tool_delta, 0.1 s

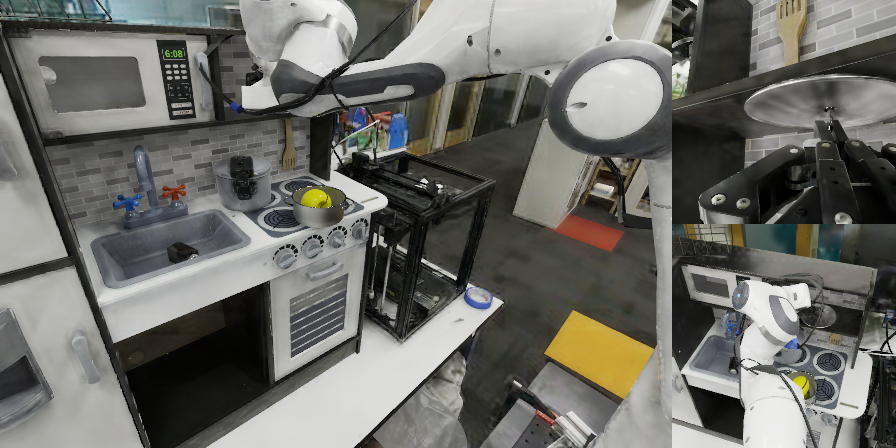R -126 151 859, -9 59 80, -99 0 -11, 5. Camera 904, 2 48 87, 100 -5 0

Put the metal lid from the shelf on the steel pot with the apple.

R498502504499500499496
